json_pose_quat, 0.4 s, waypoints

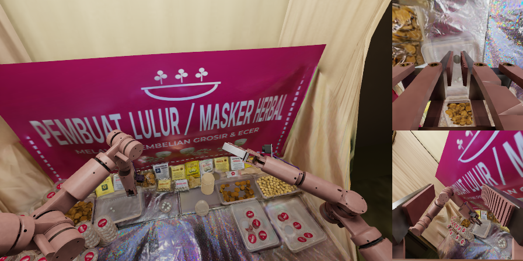R 450 -87 454, 46 88 13, 71 -28 -65, 68. L 500 266 119, 4 4 -100, -98 -17 -4, 11. Base. Camera 57 1 833, 77 0 -63, 1 -100 0
{"right": {"position": [0.450, -0.087, 0.454], "rotation": [0.588, -0.649, -0.125, -0.467], "gripper": 0.068}, "left": {"position": [0.500, 0.266, 0.119], "rotation": [0.029, -0.765, 0.643, 0.000], "gripper": 0.011}, "base": [0.000, 0.000, 0.000]}

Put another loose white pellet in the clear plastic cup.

{"right": {"gripper": 0.069}, "left": {"position": [0.507, 0.217, 0.086], "rotation": [0.022, -0.888, 0.456, -0.058], "gripper": 0.006}}
